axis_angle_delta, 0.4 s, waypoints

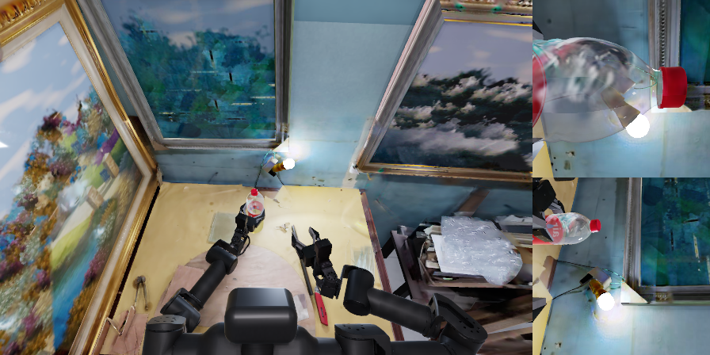R 407 -144 365, 93 33 -18, 34 -94 0, 61. L 644 43 181, 94 -34 1, -34 -94 0, 82. Camera -78 -8 1236, 65 0 -76, 3 -100 2

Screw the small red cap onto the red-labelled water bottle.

right position: 0.0 0.1 0.2; rotation: 0.35 -0.84 0.42 0.4; gripper: 6.2
left position: 0.0 0.0 -0.2; rotation: 0.69 0.72 0.04 0.5; gripper: 10.7
